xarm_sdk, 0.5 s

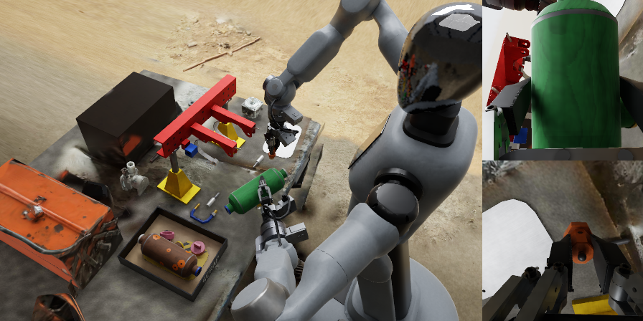R 436 -180 71, 3 1 -100, 32 95 2, 20. L 353 60 179, 55 -81 -20, -34 0 -94, 76. Camera 40 778 1189, 32 -58 -75, -87 -49 1
right.set_servo_cartesian([435.9, -180.4, 70.6, 179.1, 1.3, 161.3])
right.set_gripper_position(171)
left.set_servo_cartesian([352.6, 60.5, 179.1, -102.1, -16.2, -142.6])
left.set_gripper_position(655)

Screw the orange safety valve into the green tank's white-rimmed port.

right.set_servo_cartesian([382.6, -144.5, 132.7, 160.4, 22.4, 176.1])
right.set_gripper_position(0)
left.set_servo_cartesian([352.4, 60.2, 179.2, -102.2, -16.2, -142.6])
left.set_gripper_position(301)
